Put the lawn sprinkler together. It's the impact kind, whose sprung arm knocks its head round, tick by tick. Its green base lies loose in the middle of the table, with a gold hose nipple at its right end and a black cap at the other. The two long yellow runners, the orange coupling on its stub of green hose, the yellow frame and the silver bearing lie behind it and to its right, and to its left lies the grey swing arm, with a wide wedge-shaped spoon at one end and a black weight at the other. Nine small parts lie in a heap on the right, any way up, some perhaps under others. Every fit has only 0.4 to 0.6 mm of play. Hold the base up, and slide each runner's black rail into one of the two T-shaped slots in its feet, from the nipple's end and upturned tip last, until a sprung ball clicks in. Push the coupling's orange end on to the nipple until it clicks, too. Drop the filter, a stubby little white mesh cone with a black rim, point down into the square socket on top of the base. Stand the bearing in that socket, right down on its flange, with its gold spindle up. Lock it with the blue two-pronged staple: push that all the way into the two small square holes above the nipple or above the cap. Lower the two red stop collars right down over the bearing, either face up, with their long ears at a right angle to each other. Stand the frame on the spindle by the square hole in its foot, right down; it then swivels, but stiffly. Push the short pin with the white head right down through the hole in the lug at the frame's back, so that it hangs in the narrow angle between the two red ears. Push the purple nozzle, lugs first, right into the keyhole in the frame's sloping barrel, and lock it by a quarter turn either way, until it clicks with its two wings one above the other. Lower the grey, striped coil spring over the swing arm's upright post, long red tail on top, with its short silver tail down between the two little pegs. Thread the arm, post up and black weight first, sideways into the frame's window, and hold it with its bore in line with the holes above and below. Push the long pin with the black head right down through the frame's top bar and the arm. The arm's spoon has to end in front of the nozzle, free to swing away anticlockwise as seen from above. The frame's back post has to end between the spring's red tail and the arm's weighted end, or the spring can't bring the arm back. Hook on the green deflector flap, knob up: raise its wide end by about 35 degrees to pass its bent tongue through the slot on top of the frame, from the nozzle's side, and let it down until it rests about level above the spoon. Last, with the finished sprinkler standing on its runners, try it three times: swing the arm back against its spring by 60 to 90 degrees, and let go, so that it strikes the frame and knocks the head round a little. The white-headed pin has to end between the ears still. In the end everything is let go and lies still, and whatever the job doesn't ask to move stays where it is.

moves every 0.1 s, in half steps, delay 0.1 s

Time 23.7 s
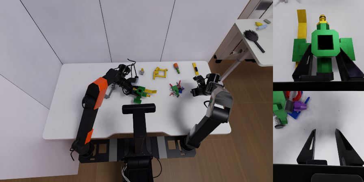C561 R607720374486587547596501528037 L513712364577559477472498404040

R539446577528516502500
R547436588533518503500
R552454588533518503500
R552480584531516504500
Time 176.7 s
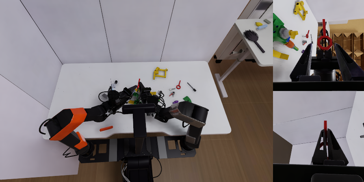C561 R511681367472500596476597492005 L506679357564523573525403509045

L512500514
L509500513502498499500
L508498512
L508498512
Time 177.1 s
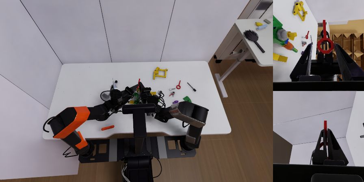C561 R511681367472500596476597492005 L508680359564523574525403508045

L506496508
L505494504
L502494504
L500494504
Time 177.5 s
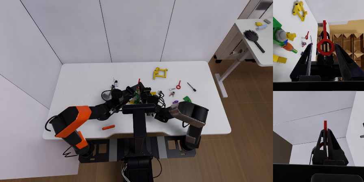C561 R511681367472500596476597492005 L509681360564522574524403508045

L499496503501500502460
L501496502501500502460
L500498500500500500468
L498498501500500500468
